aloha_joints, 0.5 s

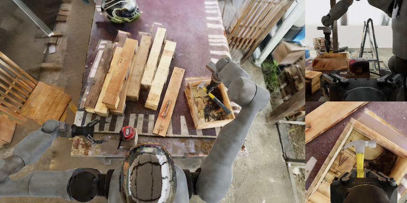R joints 53 68 -145 68 103 -33 -40, 567 -383 145, 4 1 -100, 62 -79 2, 18. L joints 144 -2 -67 -97 -75 -37 75, 276 220 233, 0 -99 -10, -100 0 1, 101. Camera -37 -5 1282, 43 -1 -90, 0 -100 1
[2.511, -0.036, -1.165, -1.698, -1.306, -0.642, 1.302, 0.99, 0.931, 1.182, -2.530, 1.193, 1.800, -0.579, -0.705, 0.18]

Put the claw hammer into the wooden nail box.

[2.511, -0.036, -1.165, -1.698, -1.306, -0.642, 1.302, 1.00, 0.756, 1.204, -2.539, 1.109, 1.879, -0.489, -0.650, 0.02]
